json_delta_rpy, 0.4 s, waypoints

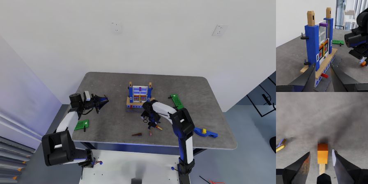R 278 -133 25, -13 -23 -96, 87 -50 0, 33. L 342 229 243, 49 -86 -14, -87 -49 1, 22. Camera -105 -5 890, 64 3 -77, 5 -100 1

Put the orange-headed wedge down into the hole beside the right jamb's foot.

{"right": {"position": {"x": 0.1, "y": -1.3, "z": -4.7}, "rotation": {"roll": 0.0, "pitch": -0.1, "yaw": -0.1}, "grip": 0.00}, "left": {"rotation": {"roll": 0.1, "pitch": 0.0, "yaw": 0.1}, "grip": 0.26}}
